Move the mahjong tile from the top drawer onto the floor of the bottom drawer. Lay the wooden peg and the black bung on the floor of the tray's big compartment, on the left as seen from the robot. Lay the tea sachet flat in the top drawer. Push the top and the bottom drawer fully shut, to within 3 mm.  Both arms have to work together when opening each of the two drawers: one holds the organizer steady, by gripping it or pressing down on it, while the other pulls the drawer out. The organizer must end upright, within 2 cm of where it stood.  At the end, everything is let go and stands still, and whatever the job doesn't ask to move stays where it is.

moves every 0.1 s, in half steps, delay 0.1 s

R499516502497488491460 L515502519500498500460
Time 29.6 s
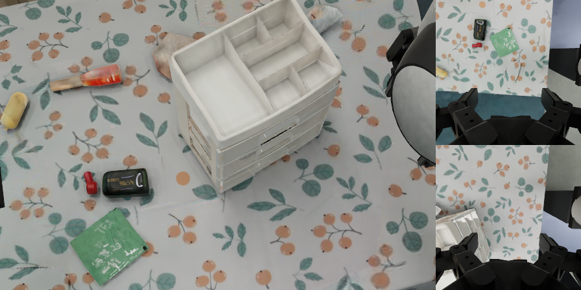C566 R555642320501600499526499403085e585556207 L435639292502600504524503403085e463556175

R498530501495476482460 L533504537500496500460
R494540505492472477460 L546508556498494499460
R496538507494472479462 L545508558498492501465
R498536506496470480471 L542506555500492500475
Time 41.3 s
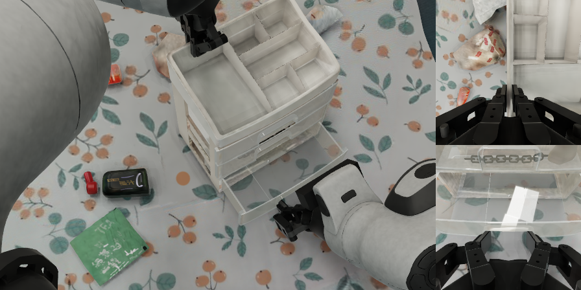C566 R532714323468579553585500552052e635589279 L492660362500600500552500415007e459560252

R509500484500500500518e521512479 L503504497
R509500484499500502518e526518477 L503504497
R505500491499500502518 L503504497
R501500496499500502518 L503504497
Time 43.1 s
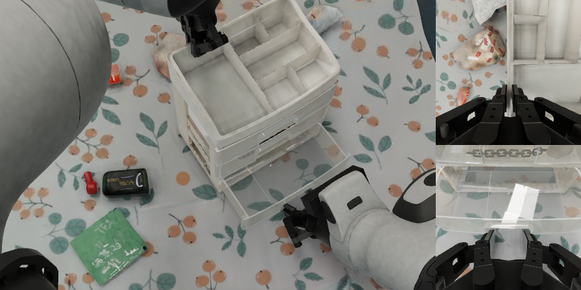C566 R534713319469581550585500552040e636587275 L492660361500600500552500415007e459560252

R507408492483500488500
R496412505490500493500
R494432513
R496466507e472470468
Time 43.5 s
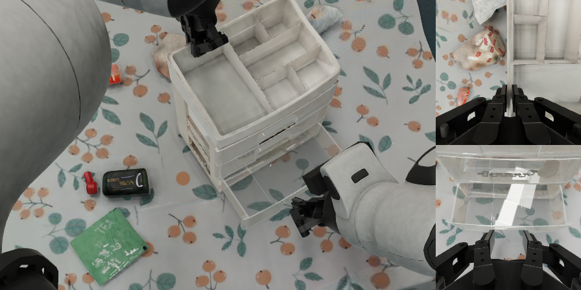C566 R535697318474586543585499552040e623566262 L492660361500600500552500415007e459560252

R502490501e485486487
R501502496
R496498501
hold
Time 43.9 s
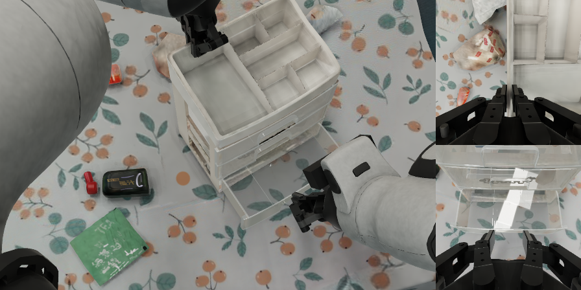C566 R535695319474586543585499552040e619563259 L492660361500600500552500415007e459560252

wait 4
R501498504e496496499
R502488515504500501500e487490494
R501474532508502502500e472480487
R498464539511504505500e455470484
R493460542513504506500e443464482
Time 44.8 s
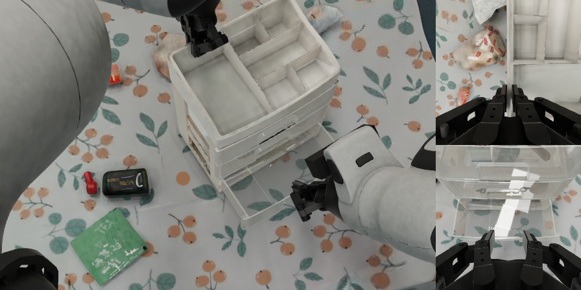C566 R535691323474584547586499551040e616561257 L492660361500600500552500415007e459560252

R490458539513502506500e434464482
R488460534511500505500e428464482
R485466527505498504500e423468485
R484474518e417472491
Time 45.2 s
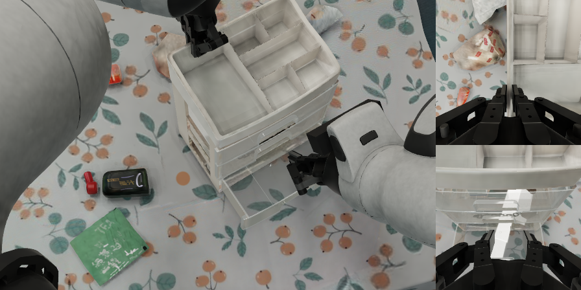C566 R533682331471579555587498549040e604554254 L492660361500600500552500415007e459560252

R483484509496496499500e418476496
R484494499494496498500e422482501
R486502498490498499500e429488506
R487506494490498497500e437492508
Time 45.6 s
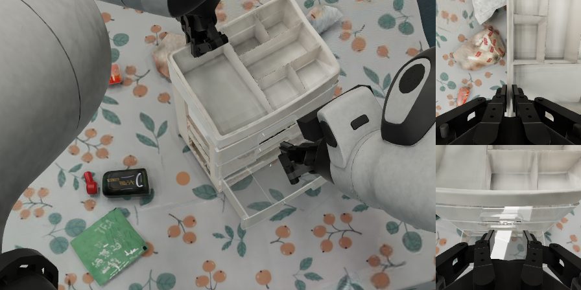C566 R529679333470580552586499551040e589550253 L492660361500600500552500415007e459560252

R490510493491498495500e447496509
R494510492492500498500e462498507
R499508496494500498500e477500506
R500502500e488500505
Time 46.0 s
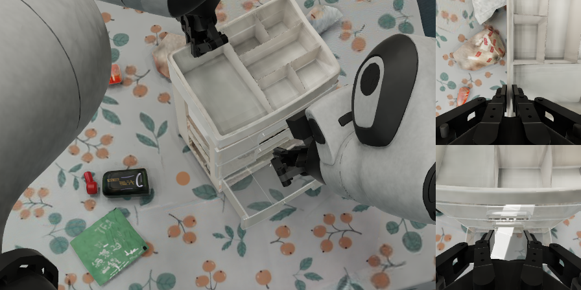C566 R527681331471583548586500552040e580549254 L492660361500600500552500415007e459560252

hold
hold
hold
hold
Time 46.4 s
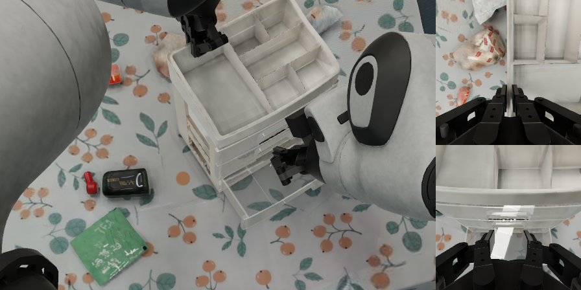C566 R527681331472584547586500552040e579549255 L492660361500600500552500415007e459560252

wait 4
R495506511
R490510520
R488508517
R488506513
R495504511
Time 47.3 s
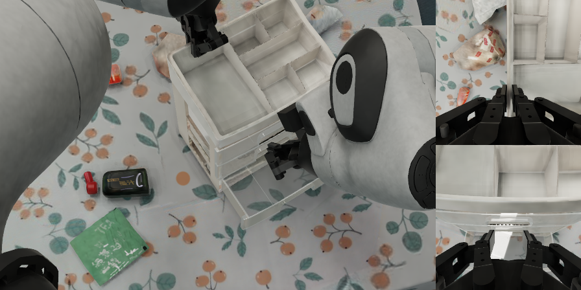C566 R525683334472584547586500552040e576550258 L492660361500600500552500415007e459560252

R493504515
R492504512
R492504512
R495502509
